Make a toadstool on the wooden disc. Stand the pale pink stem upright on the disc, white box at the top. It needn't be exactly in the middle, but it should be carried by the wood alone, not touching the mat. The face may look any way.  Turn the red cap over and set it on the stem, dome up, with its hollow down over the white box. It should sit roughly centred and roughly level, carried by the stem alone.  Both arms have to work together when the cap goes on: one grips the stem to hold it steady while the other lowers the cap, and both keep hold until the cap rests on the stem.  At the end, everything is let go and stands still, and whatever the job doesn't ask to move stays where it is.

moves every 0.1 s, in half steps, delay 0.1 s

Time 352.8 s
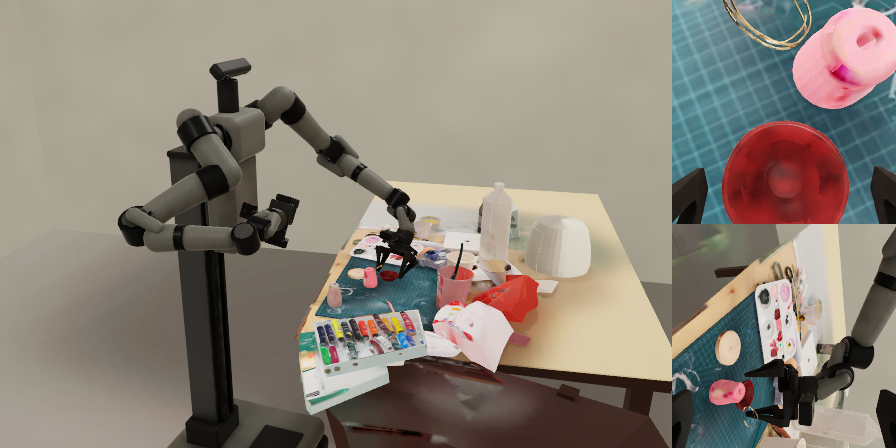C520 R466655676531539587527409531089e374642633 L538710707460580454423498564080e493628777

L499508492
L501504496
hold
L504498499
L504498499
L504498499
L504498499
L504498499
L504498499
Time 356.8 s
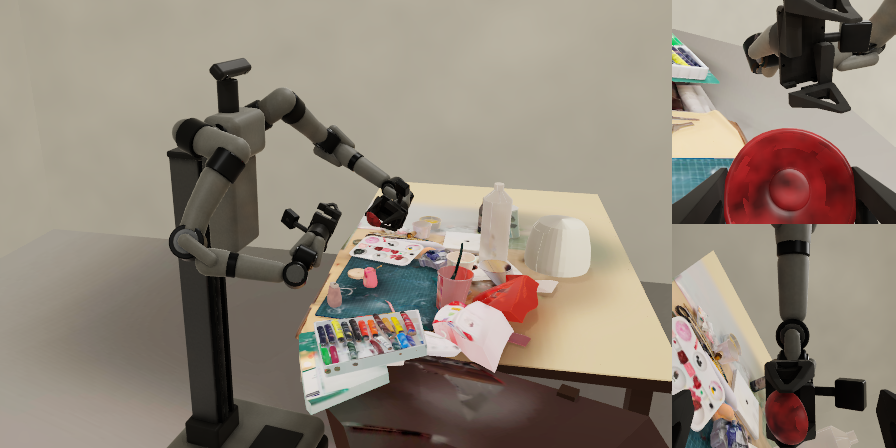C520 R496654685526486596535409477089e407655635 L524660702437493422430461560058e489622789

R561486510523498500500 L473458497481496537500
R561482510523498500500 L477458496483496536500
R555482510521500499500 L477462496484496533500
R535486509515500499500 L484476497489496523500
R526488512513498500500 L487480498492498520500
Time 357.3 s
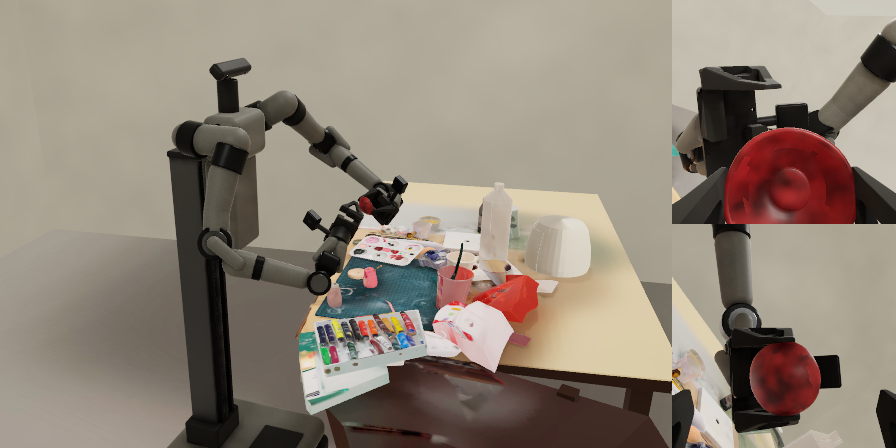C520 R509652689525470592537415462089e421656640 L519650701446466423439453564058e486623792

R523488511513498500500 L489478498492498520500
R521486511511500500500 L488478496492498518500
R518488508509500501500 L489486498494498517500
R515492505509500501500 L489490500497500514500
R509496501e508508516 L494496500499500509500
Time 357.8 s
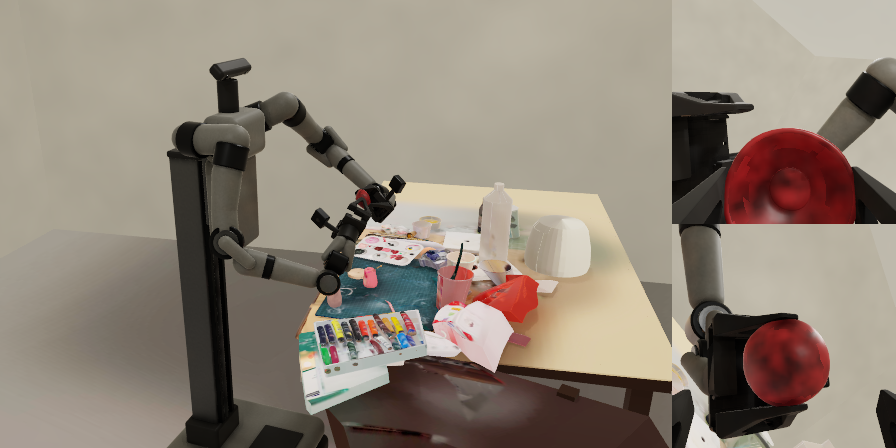C520 R513650692524463590538419456089e427657644 L517645700452454425444450566058e484624794

R505494502e502510516 L496494499498500507500
R503498508502500499500 L495492498496500508500
R502496506504500501500 L493492498497500510500e489514506
R504494505 L493494498497500510500e488514509
R504496505504500501500 L493496498497498510500
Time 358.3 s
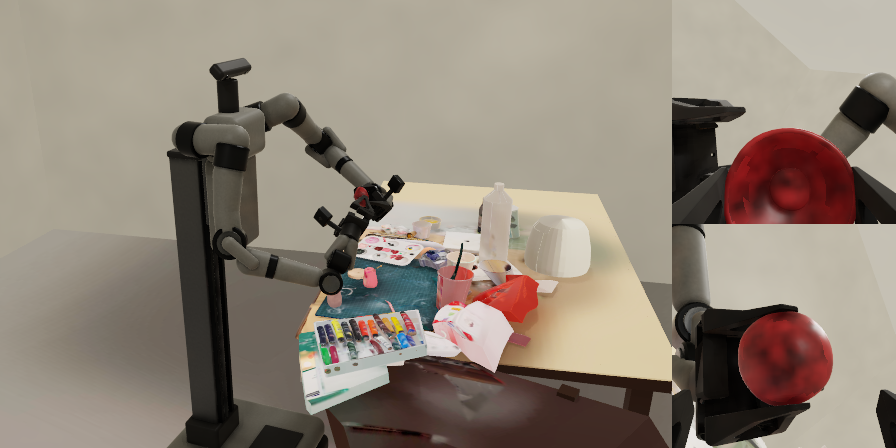C520 R514648693524460589538420454089e428658646 L516643700455451426446449567058e483624795

R503498503 L496496499498500507500
L496498499
hold
hold
hold
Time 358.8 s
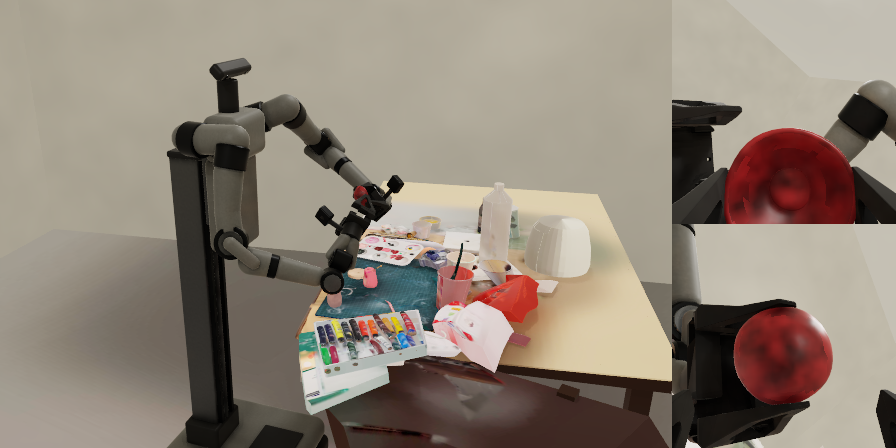C520 R515647693524458588537421452089e429658647 L516642700456449426446449567058e482625796

hold
hold
hold
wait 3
R500492517500500500494
R502486529500500500494
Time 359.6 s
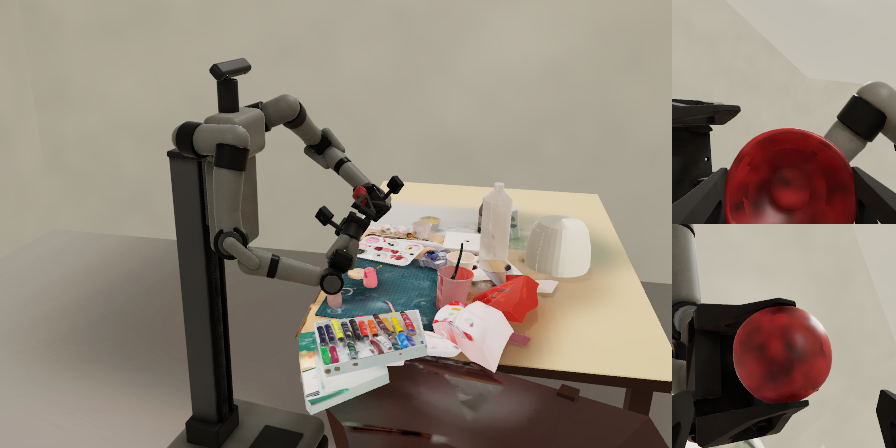C520 R515648694524458588538421452087e428659648 L516643700457449426447448567058e482625796

R502482533500500500494
R504484524
R503490514
R503490509
R506488511
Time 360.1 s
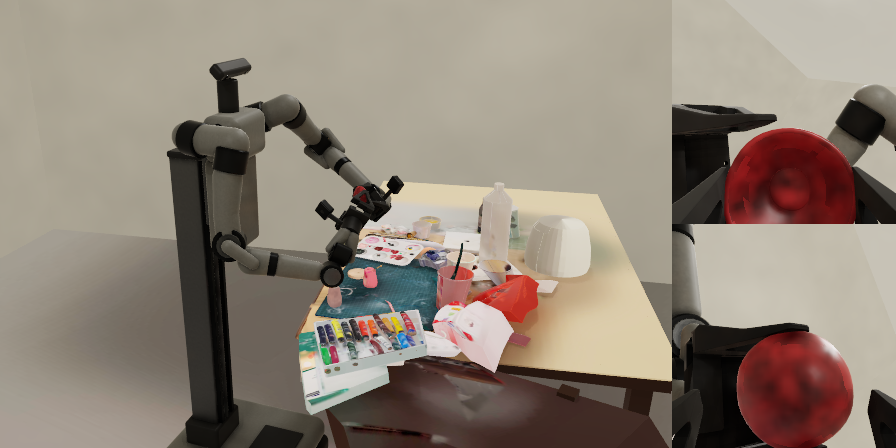C520 R515646701524459588539421453081e427661651 L516643700457448426447448567058e482625796

R506488511
R505488509
R505490507
R503490508
R503490508
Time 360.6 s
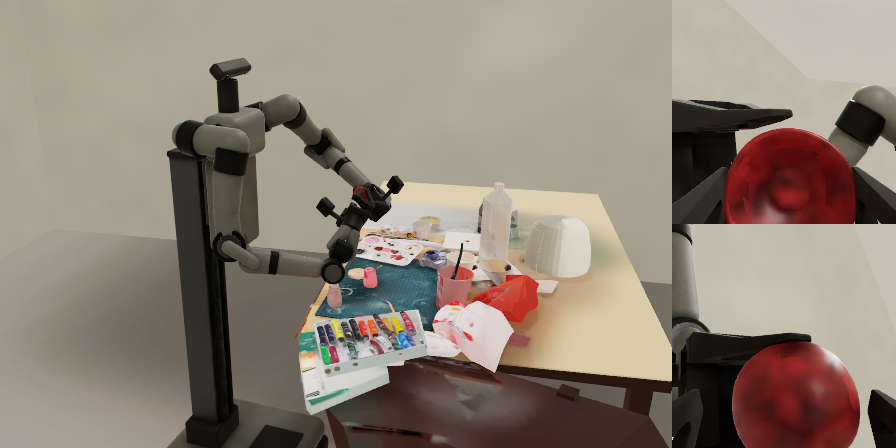C520 R516644703524459588539421453081e427662653 L516643700457448426447448567058e482625796

R504490505
R503492503
R503494501e502504510
R503494501
R502496499
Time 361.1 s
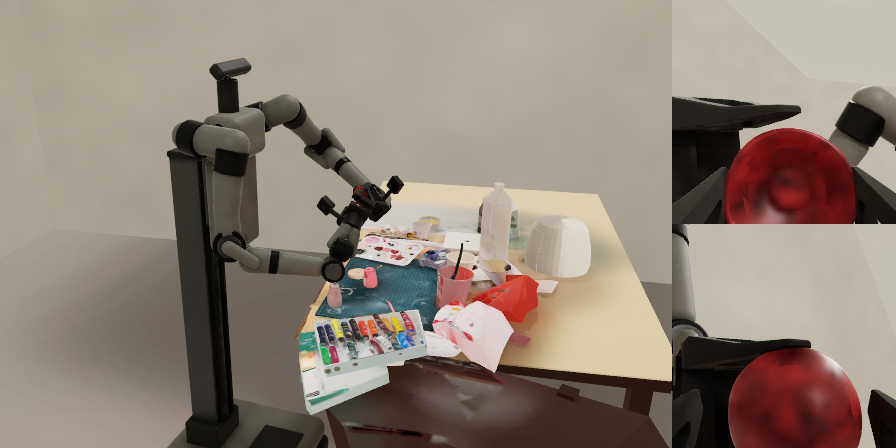C520 R516644704524459588539421452081e427663654 L516643700457448426447448567058e482625796

R502494499
R502494499
R501494497
R501496497
R501496497
R501494497
R501494497
R501494497
R501496497
R501496497
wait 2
R501494497499500498494
R502492495499500498494
R501494496499500498489
R501496497499500498489
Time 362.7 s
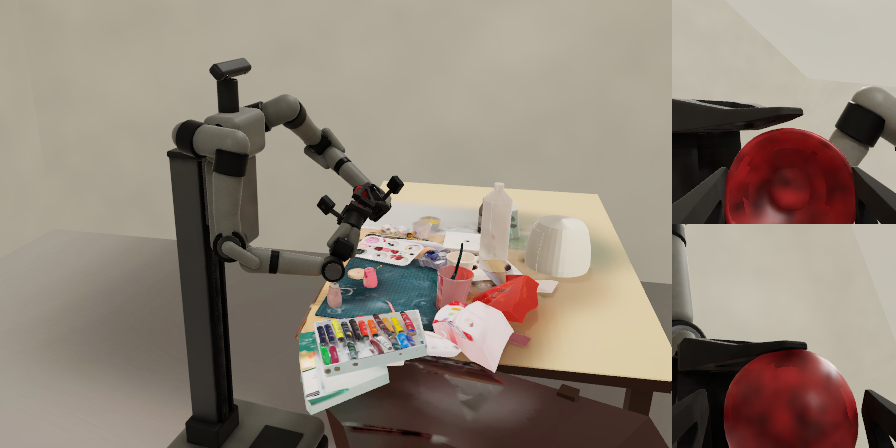C520 R516643704524458587538421452071e427663655 L516643700457448426447448567058e482625796

R501496497500500500489
R501498497500500500489
R500498500499500498489
R500498500499500498489
R502498499498500501494
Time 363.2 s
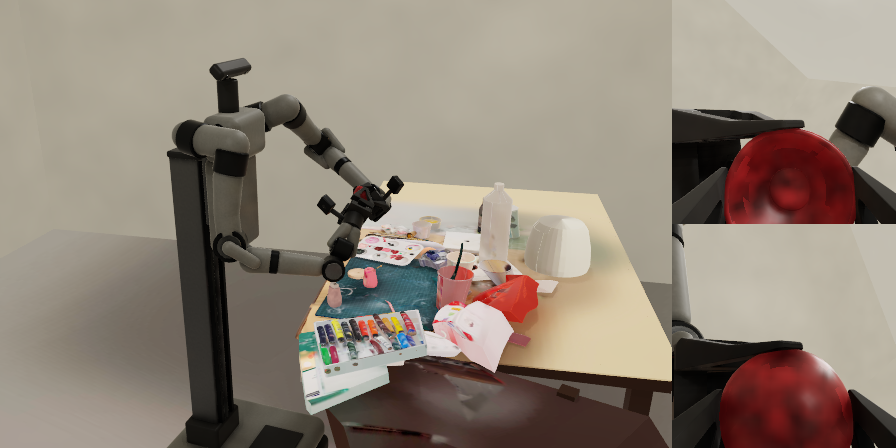C520 R516643704524458587538422451059e427663655 L516643700457448426447448567058e482625796

R502500499498500501494
R500498500499500498494
R500498500499500498505
hold
L500500500500500500521
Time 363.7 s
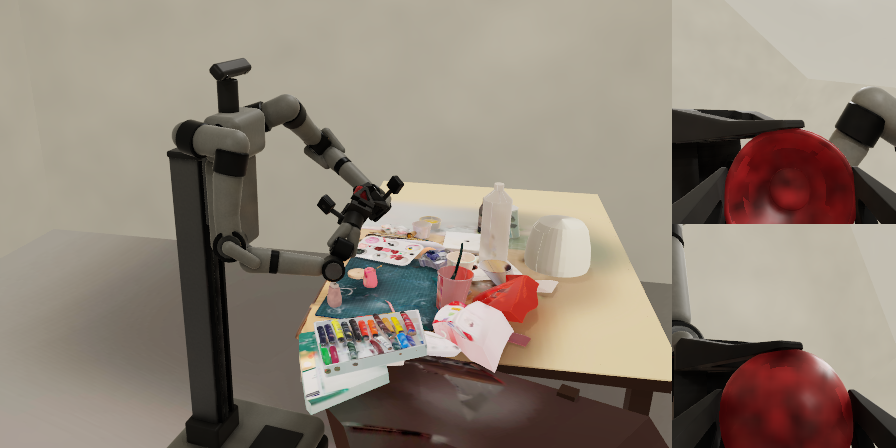C520 R516643704524458587538422451059e427663655 L516642700457448426447448567058e482625796

L500500500500500500521
L500500500500500500513
hold
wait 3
R498514484493498505500 L509522518503496497500
R495530468489498510500 L517544534508492493500
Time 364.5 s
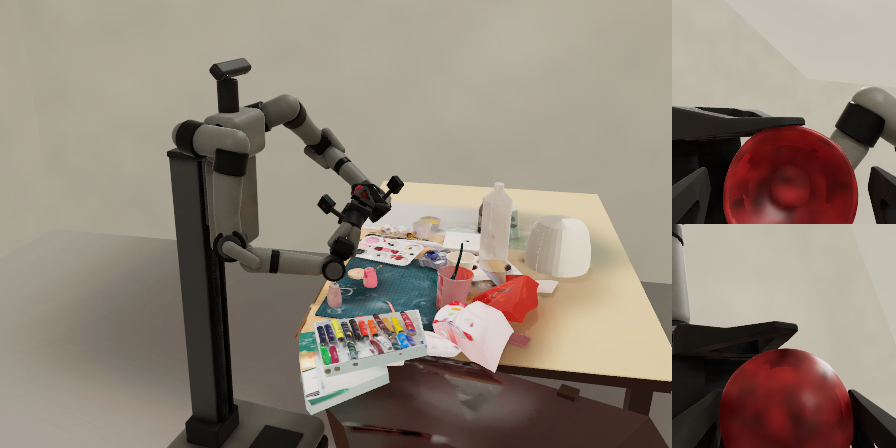C520 R516643703524459588538421453059e427662652 L516643700457449426447448567078e482625796

R497542469481496518500 L511564526516486486500
R499546479476494522500 L498564505520480480500
R502540487473492520500 L488556483522478477500
R500534494475490520500 L478552476522480477500
R501532497475490520500 L477552472523478477500
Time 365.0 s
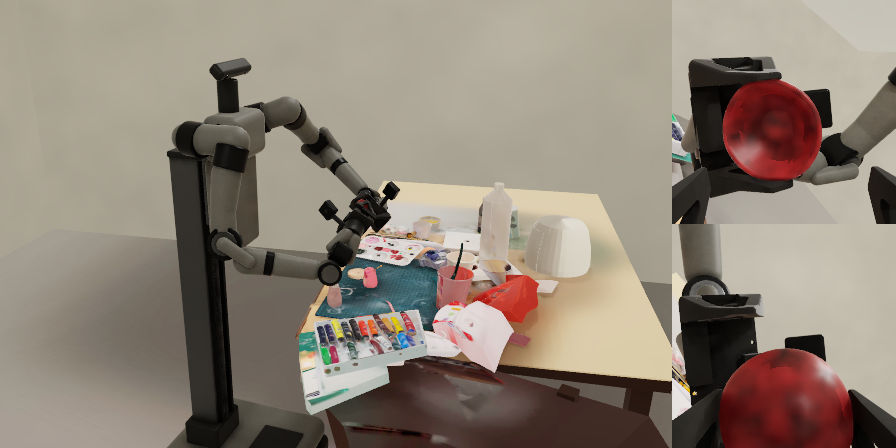C520 R517652697525479594551420468059e425657643 L516656701462467414431448550078e479625799

R501532497475492520500 L477550472523478477500
R501528497475492520500 L473550474522480479500
R499530498474492522500 L471552474522478479500
R499528498474492522500 L469556473522478477500
R499526498475490520500e506480481 L467558474522480477500
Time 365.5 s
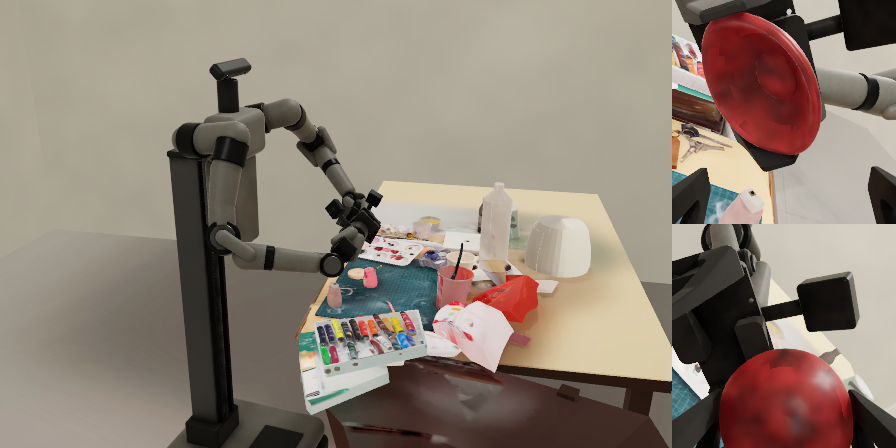C520 R518661695521508598569428491059e426650635 L508671693477496403412458523078e476624802

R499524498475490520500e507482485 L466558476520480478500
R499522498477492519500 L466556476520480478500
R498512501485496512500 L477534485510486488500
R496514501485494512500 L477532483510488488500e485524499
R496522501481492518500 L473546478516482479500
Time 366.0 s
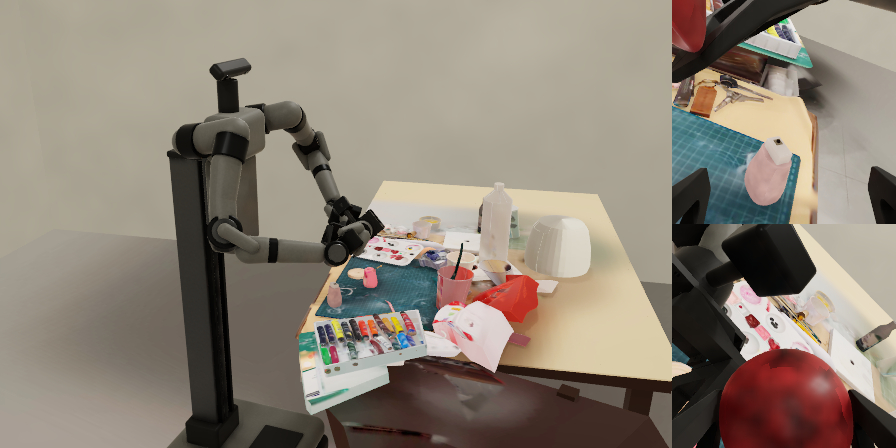C520 R519665694514525596577437505059e428646631 L501683689491513401405470505078e473627802

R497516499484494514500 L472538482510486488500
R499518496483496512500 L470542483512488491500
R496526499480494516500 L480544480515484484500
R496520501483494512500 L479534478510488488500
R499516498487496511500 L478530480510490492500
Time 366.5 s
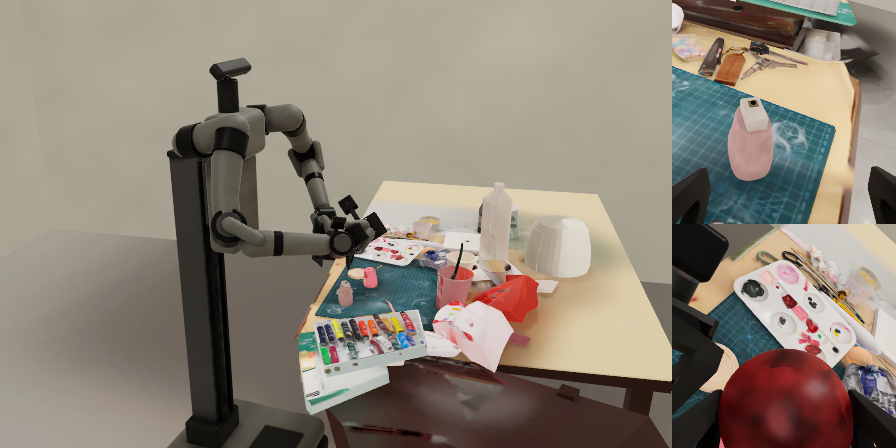C520 R520669693505541591584449518059e431641629 L495695684507526404402485489078e470634800

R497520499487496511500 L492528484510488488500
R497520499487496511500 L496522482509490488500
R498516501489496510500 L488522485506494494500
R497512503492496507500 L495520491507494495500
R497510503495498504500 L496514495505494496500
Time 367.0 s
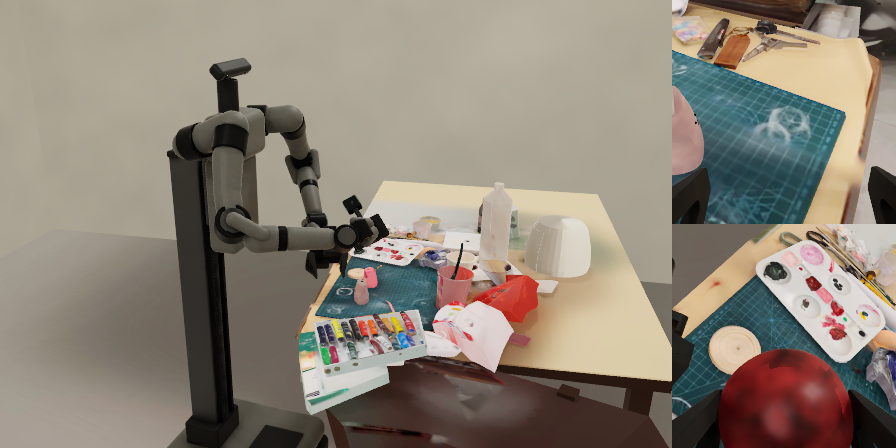C520 R520672692500549587587457524059e433639628 L494700681517533407402494480078e468639797

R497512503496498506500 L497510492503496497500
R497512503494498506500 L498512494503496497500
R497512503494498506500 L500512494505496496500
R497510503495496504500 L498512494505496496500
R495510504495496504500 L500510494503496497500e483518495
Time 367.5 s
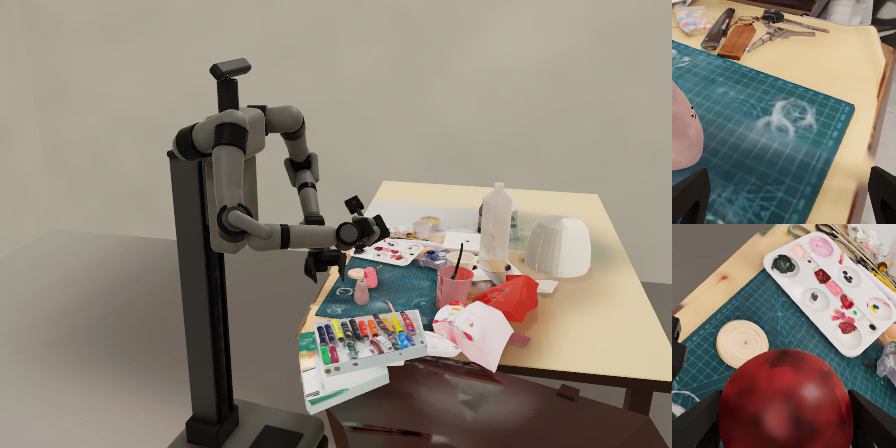C520 R520673692498552585588461526059e435638628 L493702679520535409403498477078e467642795

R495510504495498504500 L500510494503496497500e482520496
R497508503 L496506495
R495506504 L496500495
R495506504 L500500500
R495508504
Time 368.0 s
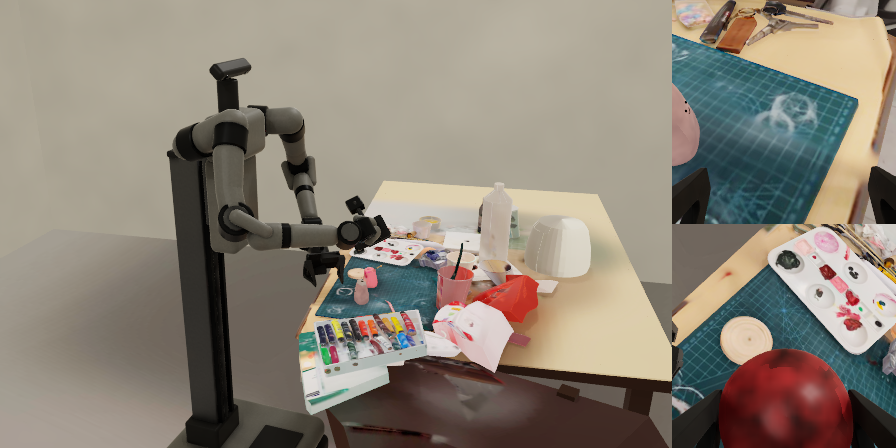C520 R520674692497554584589463527059e435638628 L493704678522537410403500476078e465644795

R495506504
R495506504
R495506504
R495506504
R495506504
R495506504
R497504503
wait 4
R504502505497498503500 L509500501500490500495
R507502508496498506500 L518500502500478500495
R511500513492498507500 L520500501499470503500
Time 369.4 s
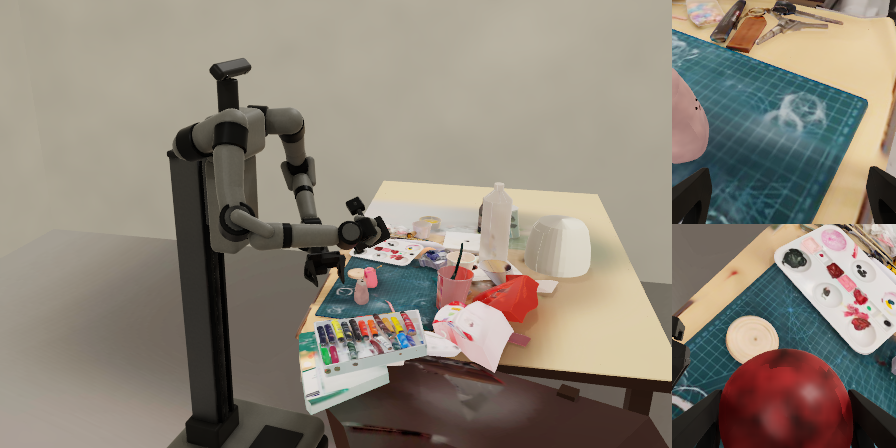C520 R520675693494555583589466529059e437637629 L495704679530536412405501468073e463646794

R514500514489498506500 L522502501499466503500
R516500515489496506500 L524502502499464503500e441548485
R516498513490496508500e534474507 L523502500499464503500e431554480
R516498513490496508500e534470507 L519508499499464504500
R519494512489498506500 L520512497499464504500
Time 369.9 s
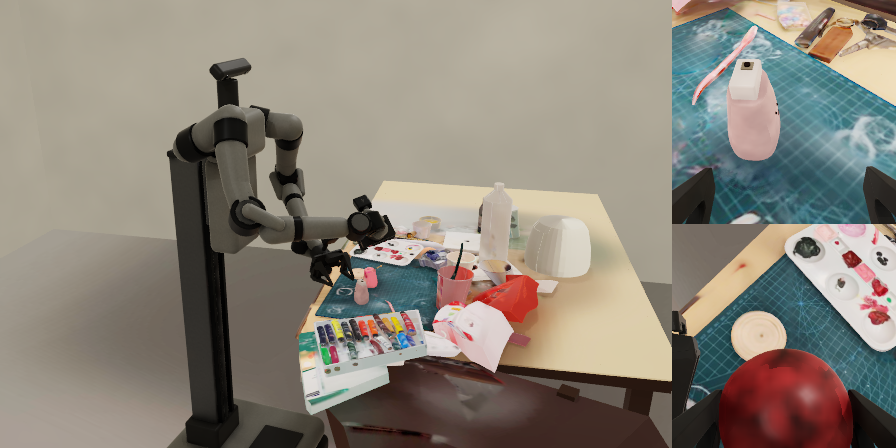C520 R522677696487562577590475535059e443634631 L503704680554536424418501442073e454654790

R517492513493498505500 L535510485499474503500e417556441
R509498514495498504500 L528516471498486505500
R506502506495498504500 L526516467497494503500
R504500505495498504500e517476500 L527510475500496500500e476522451
R506498504e516472498 L524504478500498500500e469520456
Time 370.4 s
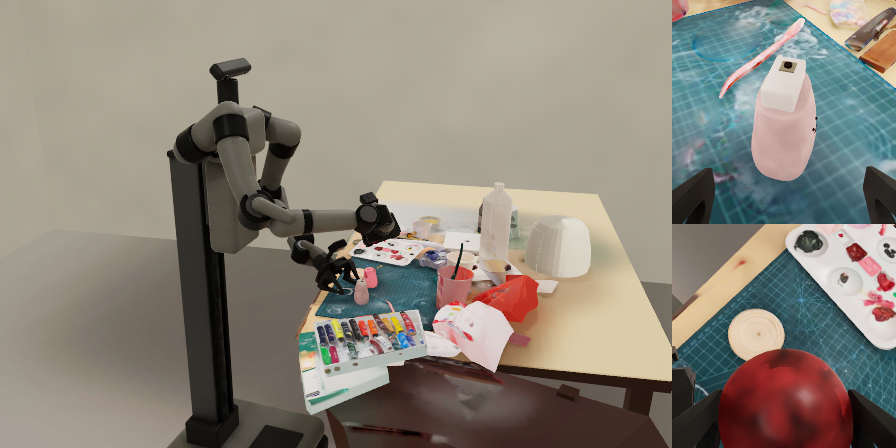C520 R525677699481567572590483539059e448631633 L512707676567536435430501428073e439665777

R510492503 L507504485
R510492503 L501508485
R506494506502502499500 L503510486e472510470
R506494506 L506508487e464512464
R506494506e511482500 L502504487
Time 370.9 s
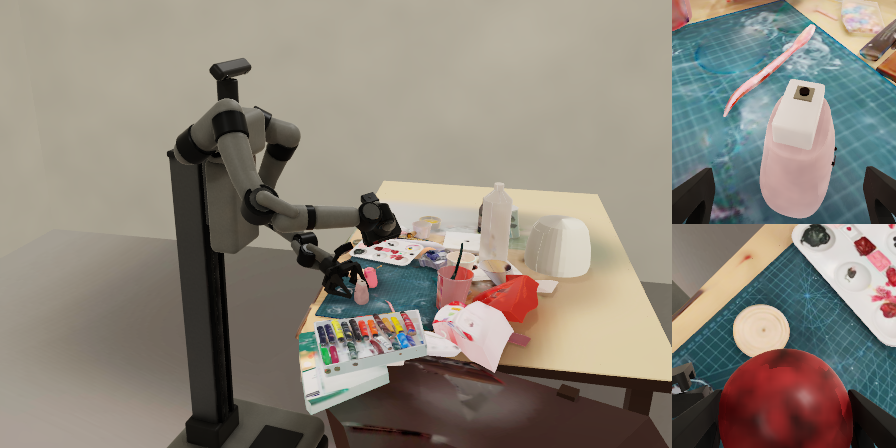C520 R525677699481568571591484539059e450628633 L516708674568536437432501427073e434668770

R506496504500502500500e511480500 L499504485
R509494501 L503506486e479506471
R510492503 L504504488e473506467
R508494504502502499500 L500506489
R506494504 L497502491
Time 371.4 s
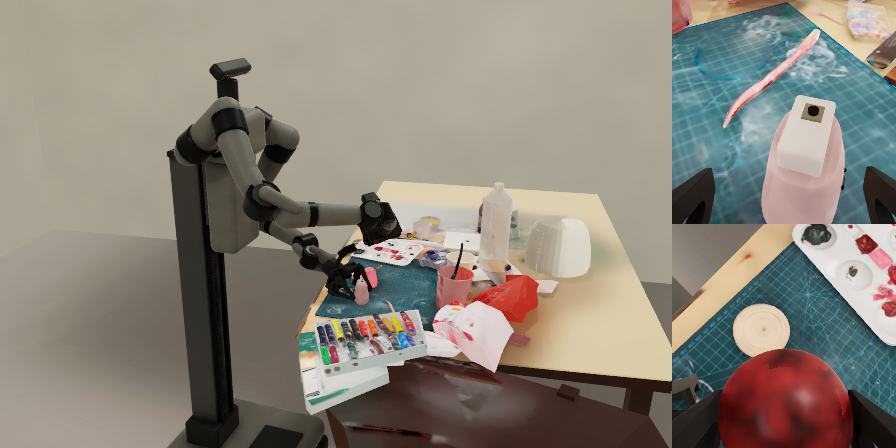C520 R526677699480569570591485540059e452625633 L517709672568536436432500427073e429670764

R505494502 L496502495
R503496503 L496502495
R503496503 L495502493
R503496503 L495502493
R503496503e504490501 L496502495
R503496503e504490501 L496502495
R506494500 L496502495
R506494500 L495502493
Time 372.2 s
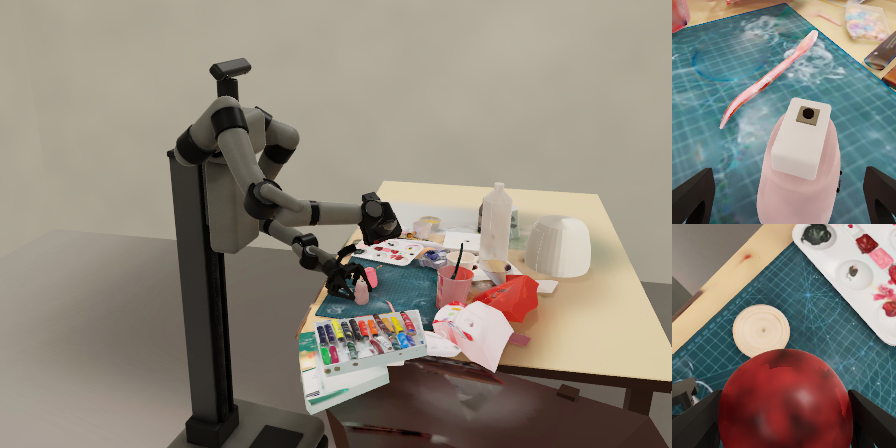C520 R526677699480569570591486539059e452624633 L517709672568536436432500427073e429670764

R504494501 L495502493
R504494501 L497502497
R505494502 L497502497
R505494502 L497502497
R504494501
R504494501
R504494501 L498506494500500500494
R504494501 L495510491500500500494
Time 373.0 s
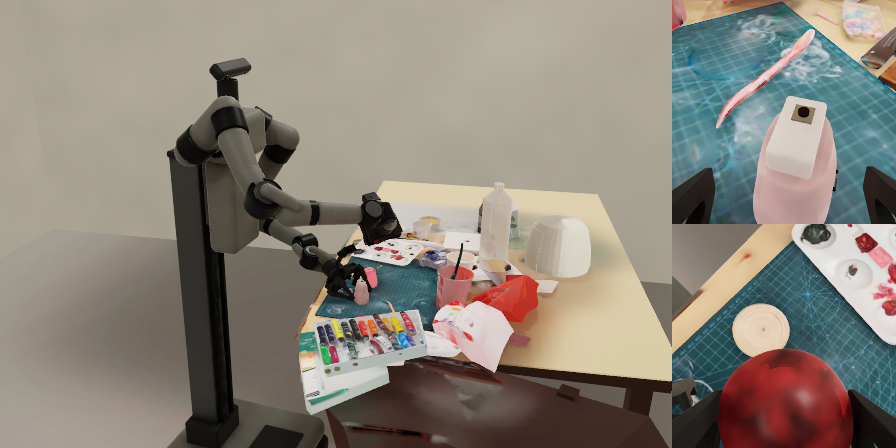C520 R526677699480569570591486539059e452624633 L517709671567537436431500428072e429670764

R504494501 L497504492499500498489
R503496501 L501494496497498499489e487502488
L502494499497498499489e488502490
L499496498498500501489
L503496501499500498489
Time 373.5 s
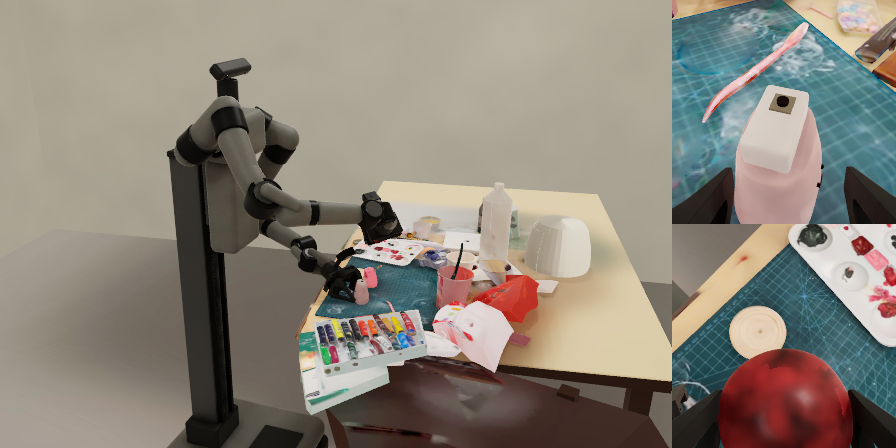C520 R526677700481568571591485539059e452624633 L516711670567537436431499428049e428670762

L503494501499500498489
L503496501499500498489
L504496501499500498489
L504496499499500498489
L502494499497498499494
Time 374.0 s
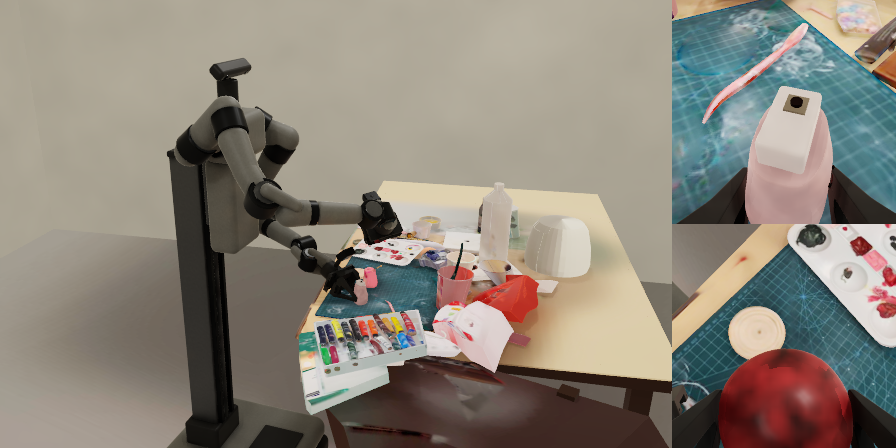C520 R526677700481568571591485539059e452624633 L516711670567537436431500428038e427670762

R498506501499500503500 L495474510498504501494
R495512504497502503500 L489450521500510500494
R492516503495502504500 L474454539499516498505
R491520503495502504500 L460478553498520501500e477480577
R492516503495502504500 L460496553501518502500e481478571
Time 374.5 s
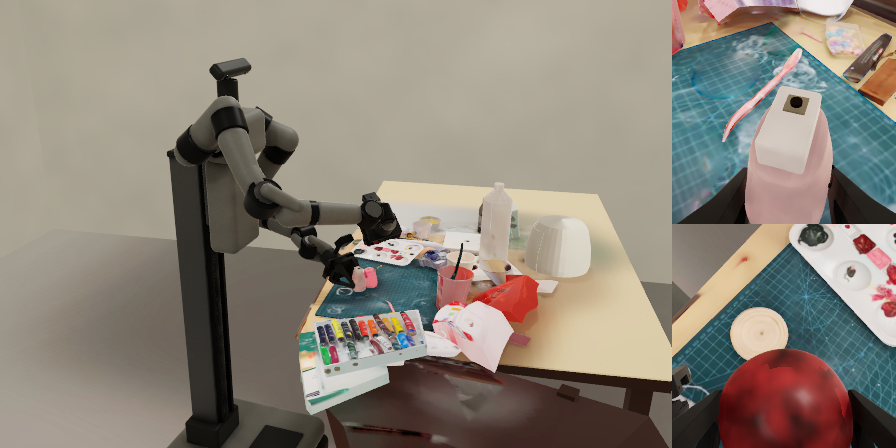C520 R526678701481568570592487537059e452624633 L513702677561536430424500434038e426667772

R492518503495502504500e503492501 L461496550500518500500
R491520503495502504500e503492501 L464490554497520499500
R495518498495502504500 L470496553500516500500
R495518498495504504500 L475500554499518503500e528456581
R494522500494504506500 L486494561496522501500e546446590
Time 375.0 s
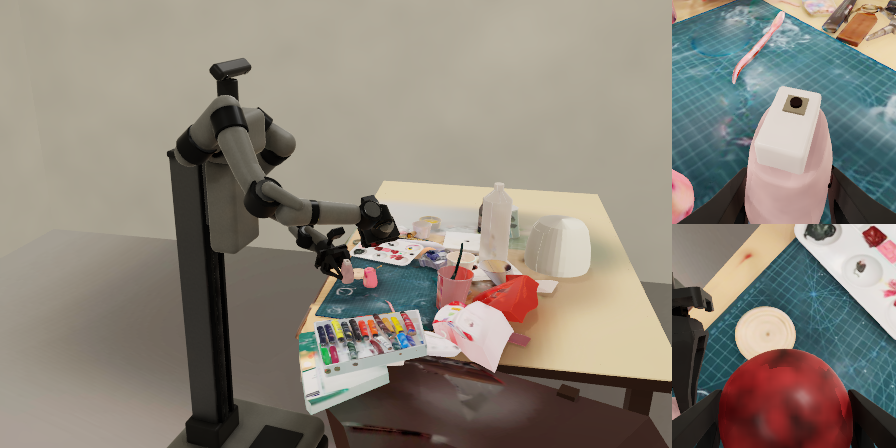C520 R524682702480570569593491536059e453623634 L504703690549537421416498446038e425660790

R492518501493502505500 L501494561501520496500
R492516501495502504500 L508490552499520498500
R492520501495502504500 L511492553496520501500e553446557
R492518503495502504500 L520498554500516500500e562446552
R492518501494502502500 L523500547502516499500
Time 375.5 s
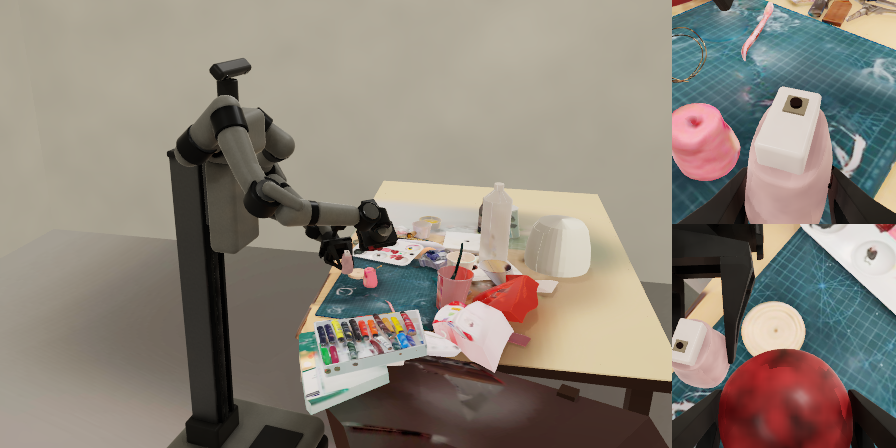C520 R523685702479571567594496534059e453623634 L507703707536537414408499461038e434649805

R494516502494500502500 L524496536499514498500
R492514503 L522496532499512498500
R494514500495500504500 L518496525497510499500e538472516
R494514500 L518494519497508499500e539472513
R494512502 L514494514
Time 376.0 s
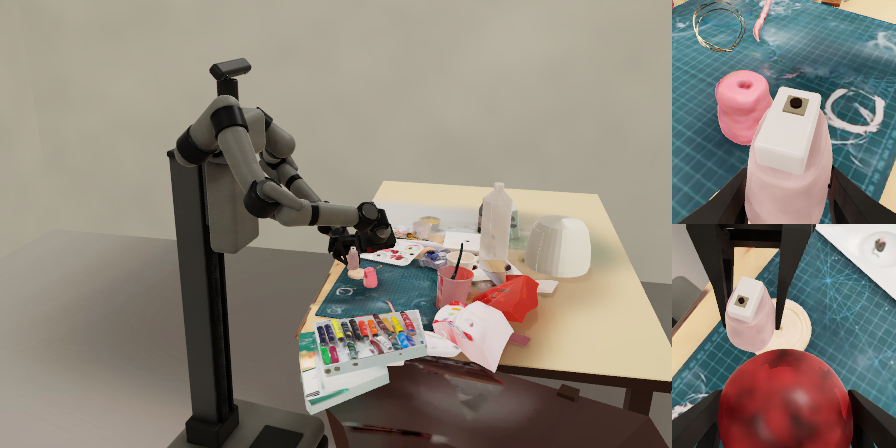C520 R522687703479573565594497533059e453624634 L512703715528537411405499470038e442642810

R494512500 L510496509497506499500
R496512499 L506500506497506499500
R497512499 L511500507
R496512499496502501500 L510494503497504499500
R496512499 L508496504
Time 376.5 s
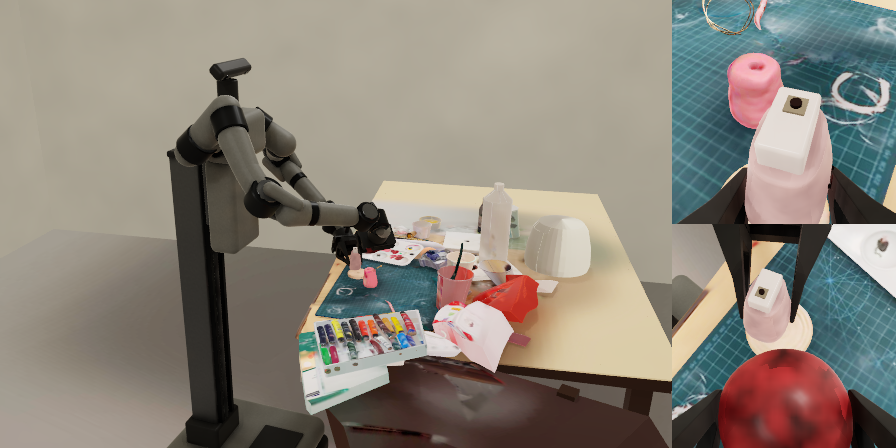C520 R522687703479573565594498533059e453624634 L513705717524538410403499474038e445640811

R495510498 L510498505497504499500
R497508499 L508496504
R497508499 L507494502
R497508499 L504492499
R497508497 L503492497
